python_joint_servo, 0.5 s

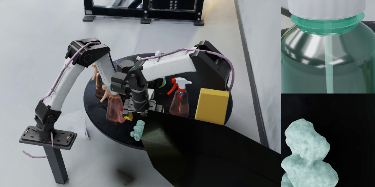R joints 76 93 63 -62 11 77, 96 -57 80, 18 -7 -98, -3 -100 6, 94. L joints -40 133 58 69 4 1, 422 -57 69, 71 -69 -10, -70 -72 0, 94. Camera -655 -185 838, 76 14 -64, 18 -98 0
right.servo_j([1.326, 1.617, 1.102, -1.080, 0.191, 1.344])
right.gripper.move(0.094)
left.servo_j([-0.690, 2.320, 1.015, 1.203, 0.078, 0.013])
left.gripper.move(0.094)

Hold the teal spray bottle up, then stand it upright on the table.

right.servo_j([1.321, 1.620, 1.053, -0.971, 0.165, 1.318])
left.servo_j([-0.692, 2.336, 1.071, 1.180, 0.077, 0.009])
